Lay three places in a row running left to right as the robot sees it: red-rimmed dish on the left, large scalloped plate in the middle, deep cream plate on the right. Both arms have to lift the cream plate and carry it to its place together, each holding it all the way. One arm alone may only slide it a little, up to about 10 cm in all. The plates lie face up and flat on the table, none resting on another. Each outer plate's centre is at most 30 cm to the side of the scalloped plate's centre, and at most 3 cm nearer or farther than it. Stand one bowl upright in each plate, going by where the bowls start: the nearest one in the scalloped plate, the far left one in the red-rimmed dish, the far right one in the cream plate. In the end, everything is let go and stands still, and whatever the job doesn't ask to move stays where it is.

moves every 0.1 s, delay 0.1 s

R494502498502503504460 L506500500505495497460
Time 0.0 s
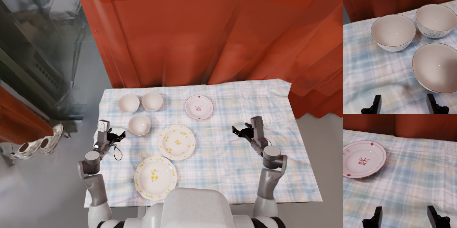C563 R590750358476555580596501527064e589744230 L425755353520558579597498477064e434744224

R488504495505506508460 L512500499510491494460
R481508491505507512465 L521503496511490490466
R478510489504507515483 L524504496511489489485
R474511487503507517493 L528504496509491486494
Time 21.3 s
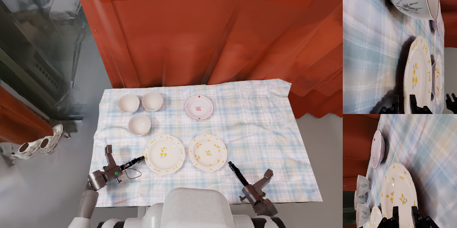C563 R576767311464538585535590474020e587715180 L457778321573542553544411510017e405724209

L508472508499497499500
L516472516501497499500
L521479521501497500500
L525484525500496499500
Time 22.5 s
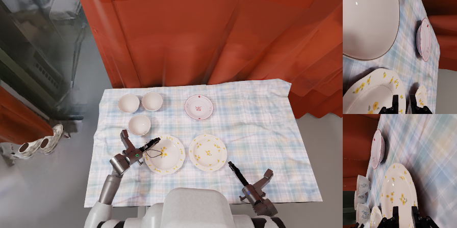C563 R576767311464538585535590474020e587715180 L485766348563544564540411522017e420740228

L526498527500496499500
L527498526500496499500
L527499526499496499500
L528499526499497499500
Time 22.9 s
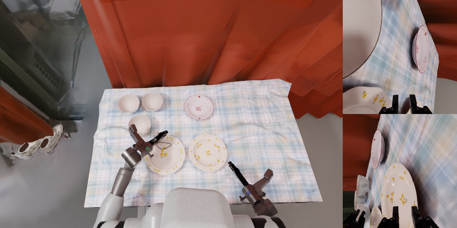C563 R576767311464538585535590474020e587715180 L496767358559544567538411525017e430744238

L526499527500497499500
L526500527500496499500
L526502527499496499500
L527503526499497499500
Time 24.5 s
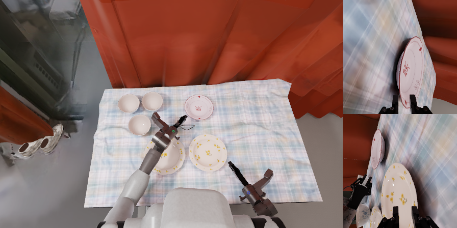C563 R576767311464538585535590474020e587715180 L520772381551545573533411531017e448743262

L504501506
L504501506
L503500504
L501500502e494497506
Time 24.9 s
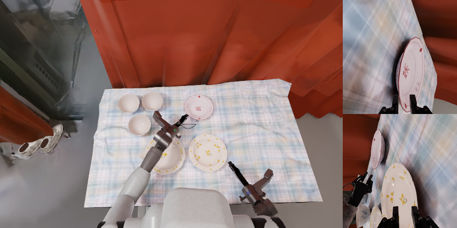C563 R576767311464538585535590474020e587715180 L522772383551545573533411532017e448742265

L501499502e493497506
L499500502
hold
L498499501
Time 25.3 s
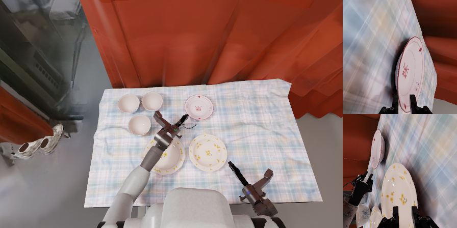C563 R576767311464538585535590474020e587715180 L522772383551545573533411531017e447741266

L498499501
hold
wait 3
L503507504
L507516507
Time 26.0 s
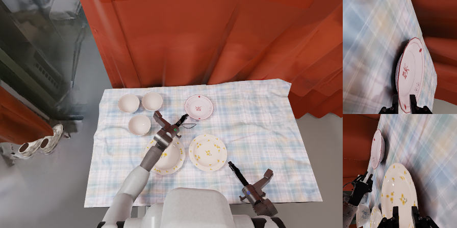C563 R576767311464538585535590474020e587715180 L522773384551544574532411531017e448740267

L512519510
L515515513
L514509513
L512507511e505490517
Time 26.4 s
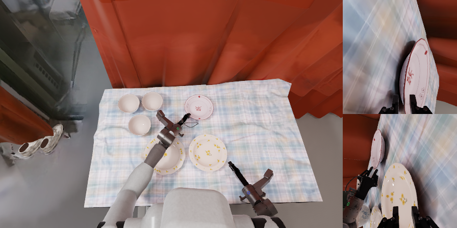C563 R576767311464538585535590474020e587715180 L528779389551544574532411531017e452738271

L506504506500500500482e499493512
L501502502500500501482
L499502500499499501492
hold
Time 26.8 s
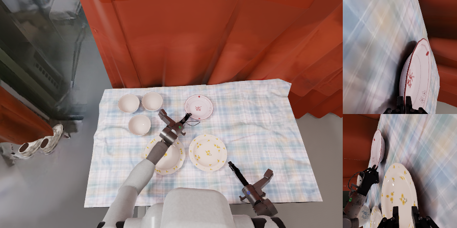C563 R576767311464538585535590474020e587715180 L529780390551545574532411532003e453737274

hold
hold
L500493498501501500497
L498487497
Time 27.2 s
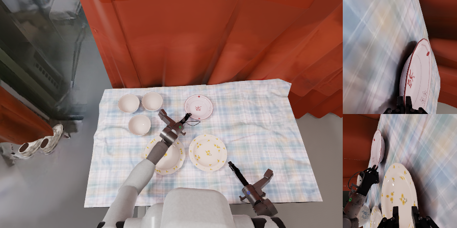C563 R576767311464538585535590474020e587715180 L528778389551545573533411532003e452737273

L496481497501500499497
L495479497501500498497
L496486499e489499500
L498494500e492498502
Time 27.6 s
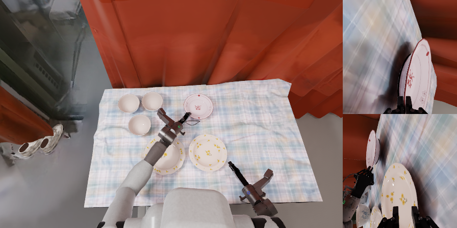C563 R576767311464538585535590474020e587715180 L527773388552544574531410532003e450737273

L500497501
L501496501
L501496501
L501497501
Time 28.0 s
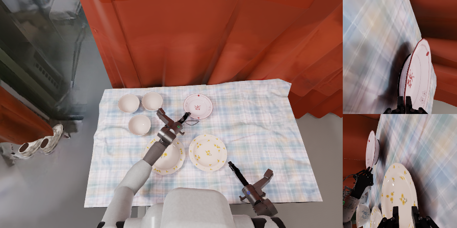C563 R576767311464538585535590474020e587715180 L527773388552544574532411531003e448737273

L500498501
hold
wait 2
L491493493501499500497
L482488485501498500497
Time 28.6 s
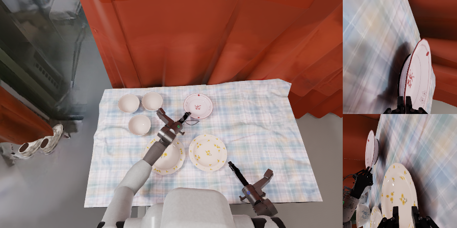C563 R576767311464538585535590474020e587715180 L526771388551543574532410530003e446738271

L476487481500497500497
L475487479
L475486479499498500497
L474487479499497500497
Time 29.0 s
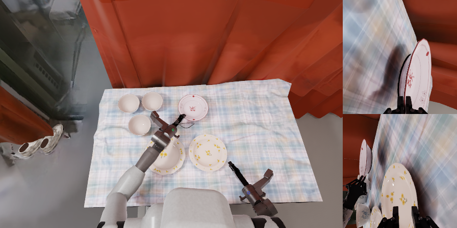C563 R576767311464538585535590474020e587715180 L515765380549543576531410532003e438740264

L475487479
L474489478500498500497
L473491478500497500497
L473491477
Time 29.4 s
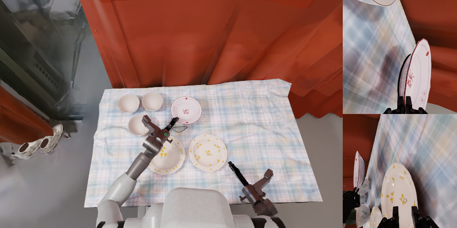C563 R576767311464538585535590474020e587715180 L504759371546543578529410532003e428741255

L472492477500498500497
L471493478500497501497e485499472
L472495477499497501497e486499471
L473495477
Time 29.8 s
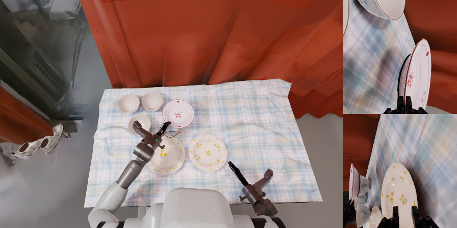C563 R576767311464538585535590474020e587715180 L492755362544543579528410533003e420739244

L472497477500498500497
L471498477500497500497
L471499477499497500497
L471499477499497501497
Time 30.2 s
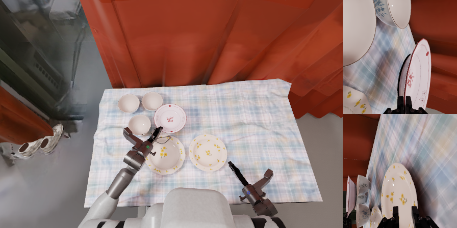C563 R576767311464538585535590474020e587715180 L481754354541543581526410534003e412735233

L470500477
L471501476500498500497
L471503476500497501497e489484465
L471504476499497501497e492483465
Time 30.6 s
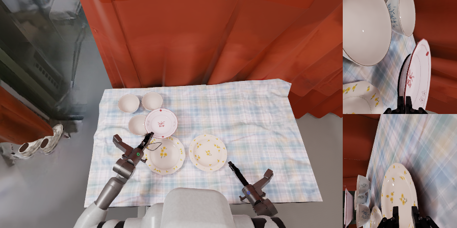C563 R576767311464538585535590474020e587715180 L469753345538542582525410535003e405728221

L471503476
L470503476499498501497
L470504475499497501497
L472504475
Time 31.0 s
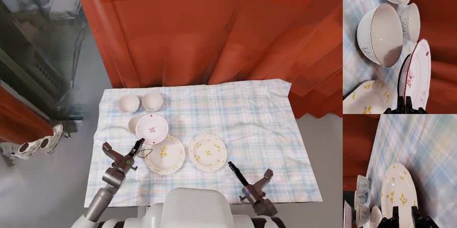C563 R576767311464538585535590474020e587715180 L457753336536542583524410535003e402719208

L472504475499498501497
L470504476499497501497e507480467
L471505476499497501497e511482467
L470505476499497500497
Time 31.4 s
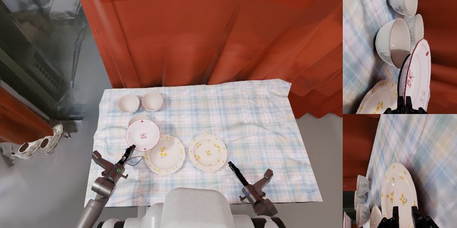C563 R576767311464538585535590474020e587715180 L446753328533542585523410536003e403711196

L471508475498497500497
L470511476498497501497
L470515476499497501497
L470517477499497501497
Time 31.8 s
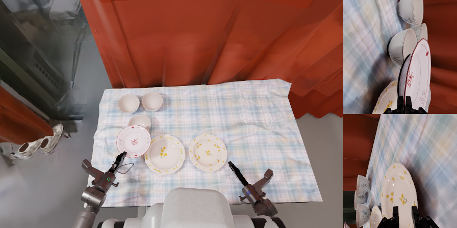C563 R576767311464538585535590474020e587715180 L435756319530542586522410536003e408705186

L473522478498497500497
L475525479498497500497e513497488
L480530483e511503493
L484529488
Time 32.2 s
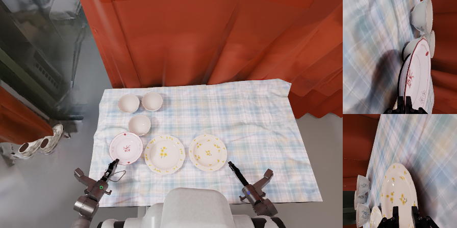C563 R576767311464538585535590474020e587715180 L426766313528543586521410538003e411703182

L491521492
L494518494
L496518496
L497518496
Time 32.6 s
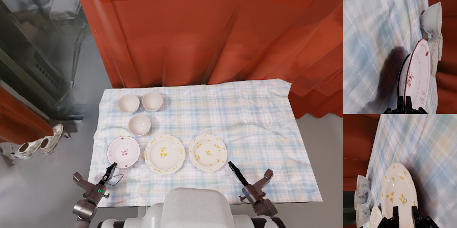C563 R576767311464538585535590474020e587715180 L424773311527543586521410538003e412705183

L498514497
L498511497
L498509498
L499509498499500501497
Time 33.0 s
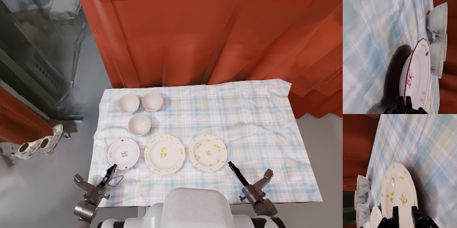C563 R576767311464538585535590474020e587715180 L423776311527543586521410538003e412706184

L500509499
L499508499
L499506499
L499505499498500500517
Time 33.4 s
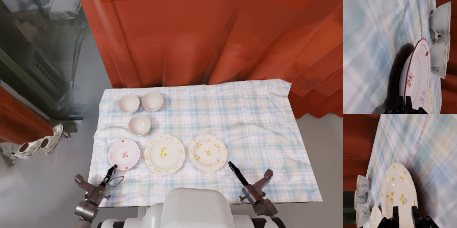C563 R576767311464538585535590474020e587715180 L423779311527544586522410539003e412707184

L499504499499500500517
L499503498499500501513
L499505497
L499505496
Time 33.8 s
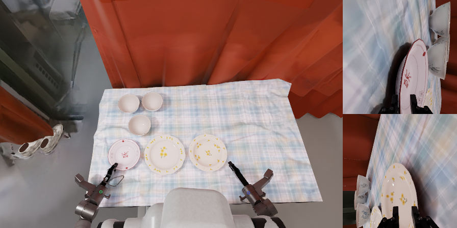C563 R576767311464538585535590474020e587715180 L423778311527543586522410538019e411707184

L499505496
L499504497
L499503498
L500502498
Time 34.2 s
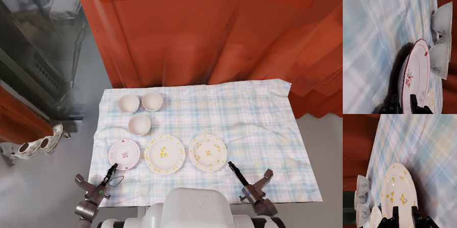C563 R576767311464538585535590474020e587715180 L423779311527544586522411539019e411707184

hold
hold
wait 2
L494494488
L488488476
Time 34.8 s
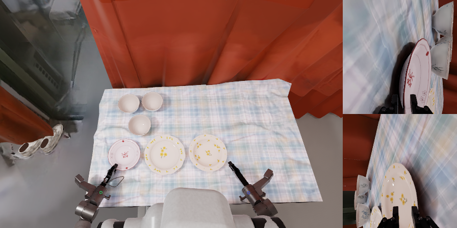C563 R576767311464538585535590474020e587715180 L422779308527545585522411540019e412705183

L489490481
L495483496500502504513
L499470507501504507513
L499469518501504509508
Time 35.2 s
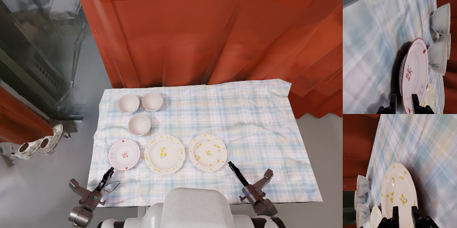C563 R576767311464538585535590474020e587715180 L419770306526547584529413539031e411700181

L499474525501504510500e493506507
L499478532502505509500e489513514
L499481535502505509500
L499486536502505510500
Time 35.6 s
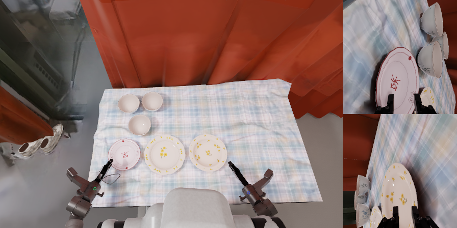C563 R576767311464538585535590474020e587715180 L418764317524550583543418537031e406702187

L499489537502505509500
L499493537501505509500
L498494537501504509500
L498496537502505509500e482511534
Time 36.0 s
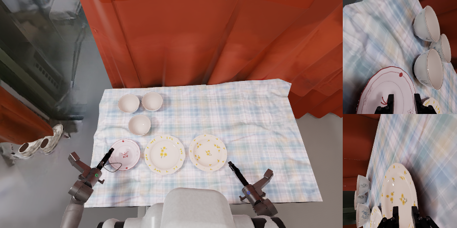C563 R576767311464538585535590474020e587715180 L418762332523552582556424533031e398706199

L498497537502505510500e483509535
L498497537501504509500
L499496537501504509500
L498497537501505510500
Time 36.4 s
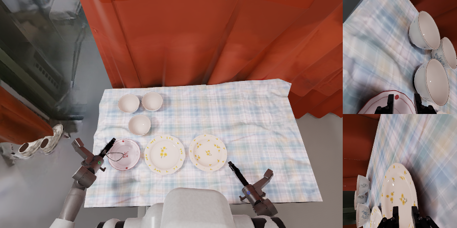C563 R576767311464538585535590474020e587715180 L418762346521554581568432528031e391708214

L498497537501505510500
L496497537501504510500
L497496537501504509500e500513534
L498496537501504509500e505517533
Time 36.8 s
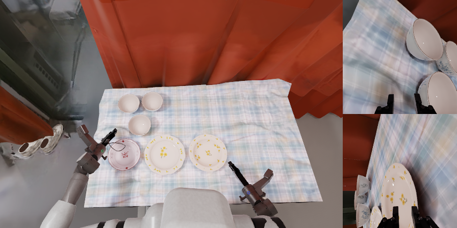C563 R576767311464538585535590474020e587715180 L417762360518557580579443523031e390710229

L498495538502504508500
L499495538502504508500
L498496538501504509500
L499496537501504509500
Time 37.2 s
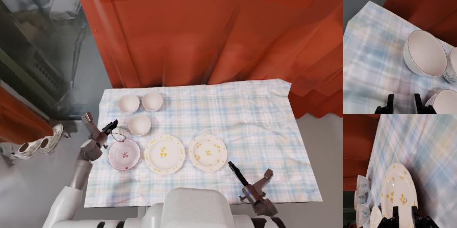C563 R576767311464538585535590474020e587715180 L416762372515558580586452518031e393715241

L498496537501504508500
L499496537501504508500
L498496537501504509500
L500496523501502504500
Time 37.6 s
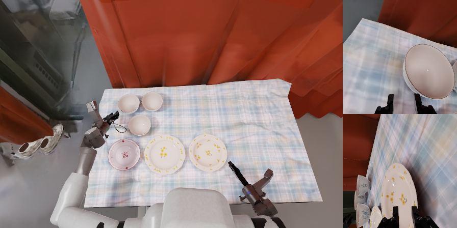C563 R576767311464538585535590474020e587715180 L416762388512559580593465512031e397718254

L500496520501502503500
L499499522500503505500
L500498522500503505500
L500497513501501503500e507502512
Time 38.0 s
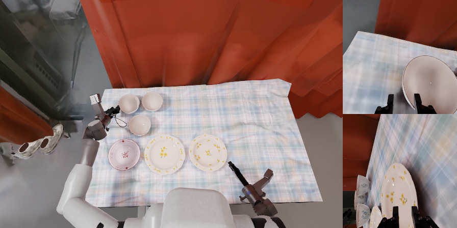C563 R576767311464538585535590474020e587715180 L415762395511559580595472509031e400718262

L500498511e507503509
L500499511
L499498511500501500500
L500498510
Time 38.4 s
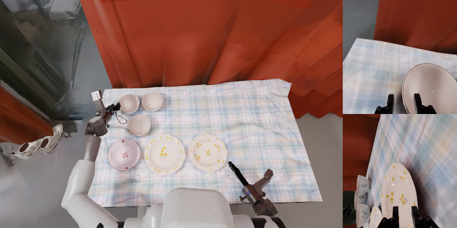C563 R576767311464538585535590474020e587715180 L415762399511559580596472508031e403718266

L500498508
L500498508500500501500
L500499507
L501499507
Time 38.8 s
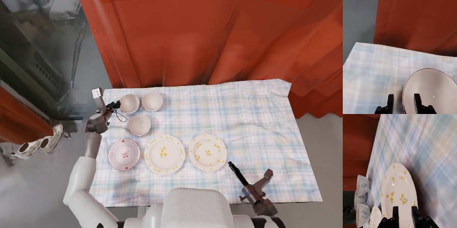C563 R576767311464538585535590474020e587715180 L415761402510559580596473508031e404718268

L500499505
L500498503
L500498501
L501499501
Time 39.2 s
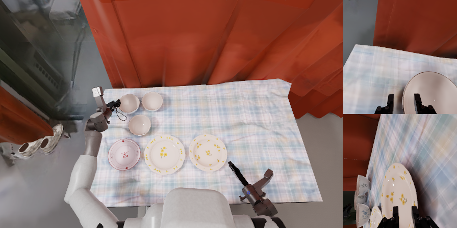C563 R576767311464538585535590474020e587715180 L415761403510559580596473508031e405718270

hold
L503507502
L504514502
L505519502
L505521501
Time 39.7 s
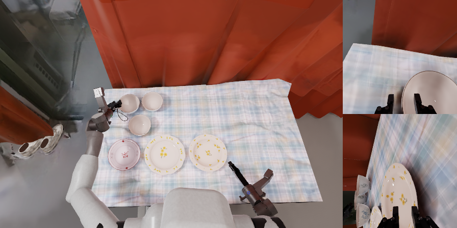C563 R576767311464538585535590474020e587715180 L416766404510559580596473508031e406719270

L504518500
L503515499
L501508500501501500468
L501504500500501500468
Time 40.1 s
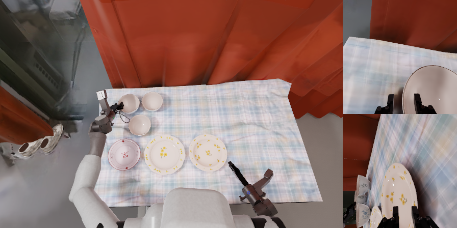C563 R576767311464538585535590474020e587715180 L418771404511559580596473507019e408720271

L499501500500500500481
L499500500500499500495
L499500500500499500495
L499500500500500500495
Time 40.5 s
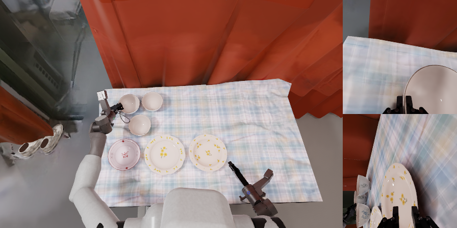C563 R576767311464538585535590474020e587715180 L418771404510559580596473507005e408720271

L500494499499500498495
L500488498497500497495
L499481497497500498495
L498475498499500498495
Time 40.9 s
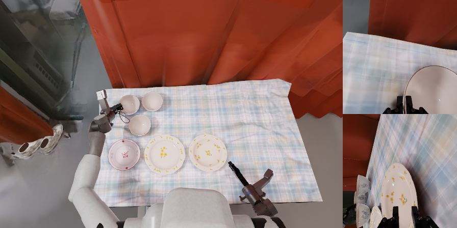C563 R576767311464538585535590474020e587715180 L418768402513563577595471508005e407719271

L499481501
L498490502
L500496501
L500496501
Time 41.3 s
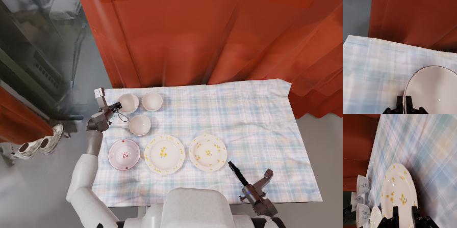C563 R576767311464538585535590474020e587715180 L418766402513563577595470508005e406718271

L500496502
L500496502
L500497501
L500498501
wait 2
